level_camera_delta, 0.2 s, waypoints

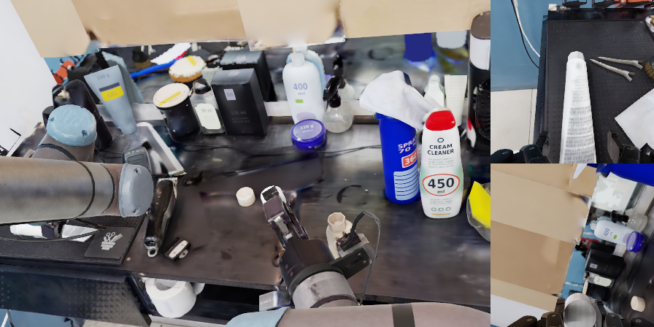R -101 652 629, -28 -1 96, 24 97 8, 35. L -549 783 793, -47 87 16, 33 0 94, 67. Camera 844, -15 66 74, 97 23 0

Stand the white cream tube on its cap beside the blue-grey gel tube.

R500500500511501461465 L490522504499500500500
